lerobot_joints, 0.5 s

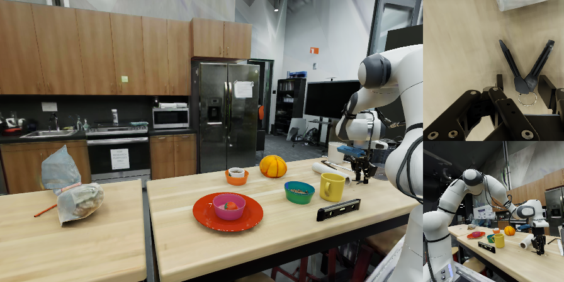R joints -41 30 -19 -109 8 137 57, 316 -532 13, -8 -1 -100, 86 -50 -7, 46. Camera -28 661 450, 78 -58 -24, -60 -80 0
{"j1.pos": -40.9, "j2.pos": 30.3, "j3.pos": -18.6, "j4.pos": -109.4, "j5.pos": 7.6, "j6.pos": 137.2, "j7.pos": 57.4, "grip.pos": 52}

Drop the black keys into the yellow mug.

{"j1.pos": -41.2, "j2.pos": 31.7, "j3.pos": -18.3, "j4.pos": -109.1, "j5.pos": 7.9, "j6.pos": 139.7, "j7.pos": 57.1, "grip.pos": 52}
